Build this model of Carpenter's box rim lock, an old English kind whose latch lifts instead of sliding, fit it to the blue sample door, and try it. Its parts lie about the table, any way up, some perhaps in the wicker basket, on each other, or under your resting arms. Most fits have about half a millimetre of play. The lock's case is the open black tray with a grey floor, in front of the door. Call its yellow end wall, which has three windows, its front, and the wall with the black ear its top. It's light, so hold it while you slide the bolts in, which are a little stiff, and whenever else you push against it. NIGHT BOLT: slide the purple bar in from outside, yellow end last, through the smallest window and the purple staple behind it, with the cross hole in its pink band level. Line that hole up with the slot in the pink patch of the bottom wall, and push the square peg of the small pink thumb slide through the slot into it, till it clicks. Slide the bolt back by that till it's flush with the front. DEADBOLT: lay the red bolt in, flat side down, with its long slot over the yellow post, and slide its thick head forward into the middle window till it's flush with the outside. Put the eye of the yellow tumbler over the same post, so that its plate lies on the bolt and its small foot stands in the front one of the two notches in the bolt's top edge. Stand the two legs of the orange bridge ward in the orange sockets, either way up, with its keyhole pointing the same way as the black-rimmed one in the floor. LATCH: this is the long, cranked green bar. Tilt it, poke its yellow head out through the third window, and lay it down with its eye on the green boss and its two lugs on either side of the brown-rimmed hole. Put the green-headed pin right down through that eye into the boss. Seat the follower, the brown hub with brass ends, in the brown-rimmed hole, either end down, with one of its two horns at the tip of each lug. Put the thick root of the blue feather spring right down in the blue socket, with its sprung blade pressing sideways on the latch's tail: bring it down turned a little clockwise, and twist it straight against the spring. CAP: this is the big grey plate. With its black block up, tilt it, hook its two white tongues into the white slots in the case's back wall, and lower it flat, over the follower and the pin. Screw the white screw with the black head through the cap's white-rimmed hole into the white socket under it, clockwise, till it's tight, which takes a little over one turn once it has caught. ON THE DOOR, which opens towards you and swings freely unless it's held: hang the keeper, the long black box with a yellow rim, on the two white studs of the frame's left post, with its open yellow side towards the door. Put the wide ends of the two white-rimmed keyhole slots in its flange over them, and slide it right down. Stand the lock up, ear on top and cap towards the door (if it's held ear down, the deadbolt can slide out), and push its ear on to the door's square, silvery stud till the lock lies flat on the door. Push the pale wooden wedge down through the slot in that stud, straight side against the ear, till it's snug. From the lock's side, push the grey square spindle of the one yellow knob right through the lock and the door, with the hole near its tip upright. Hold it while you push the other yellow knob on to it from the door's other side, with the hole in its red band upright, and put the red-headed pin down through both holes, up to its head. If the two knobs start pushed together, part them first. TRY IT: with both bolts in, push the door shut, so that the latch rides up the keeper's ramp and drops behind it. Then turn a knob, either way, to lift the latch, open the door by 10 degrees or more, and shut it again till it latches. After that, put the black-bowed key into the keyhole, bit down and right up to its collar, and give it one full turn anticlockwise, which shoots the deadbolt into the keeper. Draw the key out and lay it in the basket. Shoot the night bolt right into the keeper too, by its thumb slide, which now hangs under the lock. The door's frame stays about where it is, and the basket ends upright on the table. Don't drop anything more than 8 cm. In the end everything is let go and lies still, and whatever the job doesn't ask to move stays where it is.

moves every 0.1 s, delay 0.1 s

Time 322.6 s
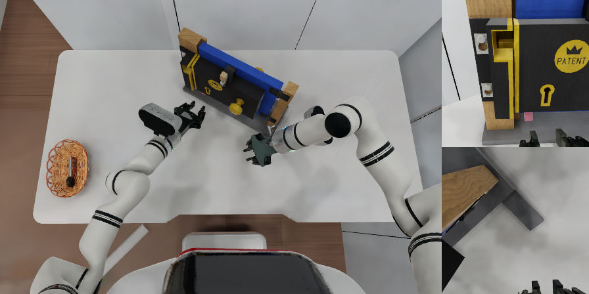C575 R523696295454589500529515406020e591624252 L488695333543550575587498451028e435642221

hold
hold
hold
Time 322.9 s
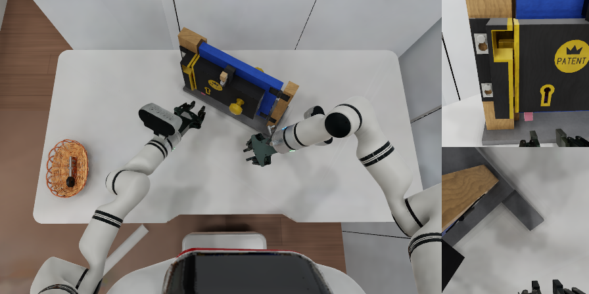C575 R523696295454589500529515406020e591624252 L488695333543550575587498451028e435642221

done
